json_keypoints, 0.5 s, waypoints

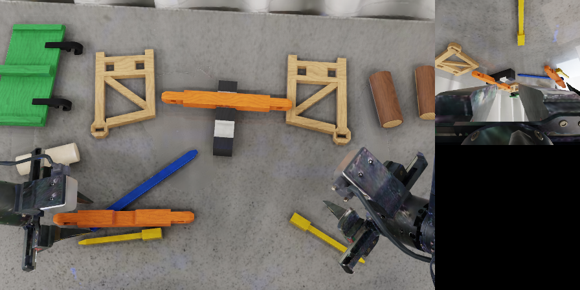R 358 -153 123, 44 57 -69, -78 62 1, 33. L 345 202 34, 2 -76 -65, 100 6 -4, 42. Camera 163 2 834, 35 1 -94, 2 -100 0
{"right": {"points": [305.3, -221.2, 206.5, 378.8, -169.3, 122.9, 337.5, -136.6, 123.5]}, "left": {"points": [342.1, 293.3, 111.9, 375.6, 203.9, 32.9, 314.2, 200.1, 35.2]}}

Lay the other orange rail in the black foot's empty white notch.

{"right": {"points": [305.1, -221.3, 206.6, 379.0, -169.9, 122.8, 337.0, -136.4, 123.4]}, "left": {"points": [342.7, 287.9, 103.0, 376.6, 197.7, 25.1, 315.2, 193.7, 27.3]}}
